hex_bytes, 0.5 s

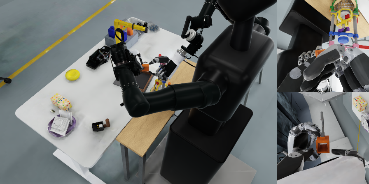R 59 812 798, -100 2 3, 1 93 -36, 35, tips -15 116 192, -16 177 201, -26 128 150, -48 134 143, -69 139 137. L 25 809 804, 75 66 -2, -10 13 99, 26, tips 58 132 192, 60 181 201, 60 135 146, 80 139 136, 101 145 128. Camera 1143, 0 78 62, 100 0 0

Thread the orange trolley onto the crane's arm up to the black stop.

8068078767EE8107E1941800800800800800800800800800800800800800800800800800800800800800FFF800800800800800800800800800800800800800800800
